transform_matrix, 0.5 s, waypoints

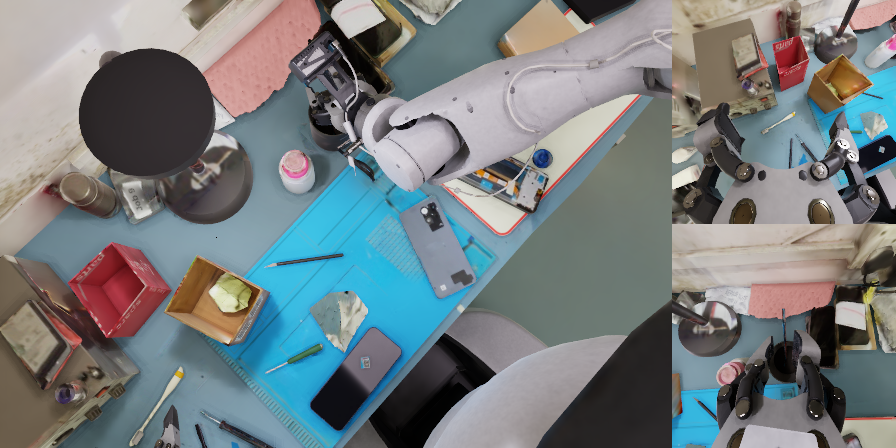R 555 -187 163, 81 0 -58, -1 -100 -1, 26. L 360 337 235, 80 -23 -56, -29 -96 -1, 121. Camera 271 45 998, 12 -12 -99, -69 -72 0
right matrix: 0.583 -0.008 0.812 0.555 -0.011 -1.000 -0.001 -0.187 0.812 -0.008 -0.584 0.163; gripper: 0.026
left matrix: 0.532 -0.285 0.797 0.360 -0.169 -0.958 -0.230 0.337 0.830 -0.013 -0.558 0.235; gripper: 0.121

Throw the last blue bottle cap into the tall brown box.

right matrix: 0.581 -0.004 0.814 0.556 -0.003 -1.000 -0.003 -0.187 0.814 -0.001 -0.581 0.166; gripper: 0.030
